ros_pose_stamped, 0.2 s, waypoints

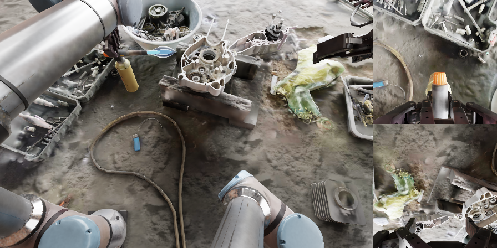R 381 -340 437, 49 2 -87, -2 100 1, 88. L 595 246 241, -1 1 -100, 100 1 -1, 26. Camera 73 1 744, 42 -1 -91, -1 -100 1
right_pose: {position: {x: 0.3814, y: -0.3396, z: 0.4369}, orientation: {x: -0.007, y: 0.967, z: 0.007, w: 0.254}}
right_gripper: {position: 0.0876}
left_pose: {position: {x: 0.5946, y: 0.2458, z: 0.2412}, orientation: {x: -0.703, y: -0.711, z: 0.000, w: 0.004}}
left_gripper: {position: 0.0258}

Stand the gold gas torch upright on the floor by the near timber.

left_pose: {position: {x: 0.5885, y: 0.2399, z: 0.2392}, orientation: {x: -0.748, y: -0.664, z: 0.000, w: 0.004}}
left_gripper: {position: 0.0000}
